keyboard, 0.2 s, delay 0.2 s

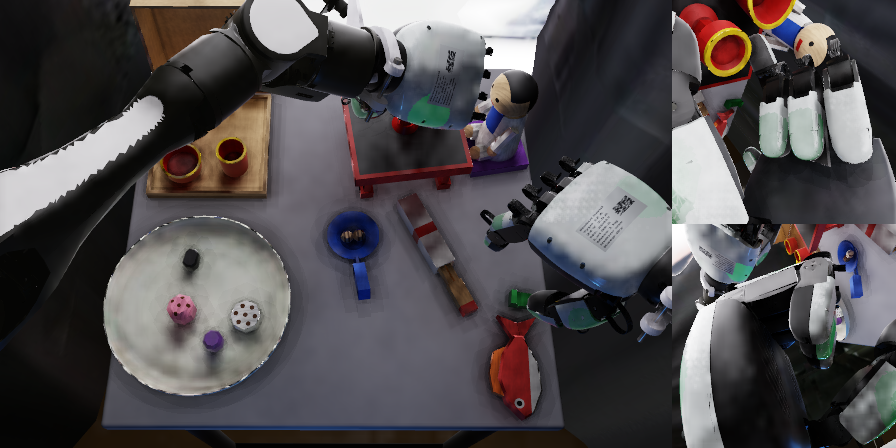R 173 573 215, -69 69 -20, 55 33 -76, 49, tips 36 107 75, 38 33 82, 11 74 12, 24 73 -4, 37 72 -19. L 79 589 409, 0 100 -9, 100 0 1, 42, tips 49 -107 61, 49 -41 65, 29 -76 1, 46 -71 -7, 57 -73 -27. Camera 702, 0 91 41, 100 0 0

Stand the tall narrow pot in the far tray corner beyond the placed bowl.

R> z6 L> a15 r12 s2 k1 q3 l1 z7
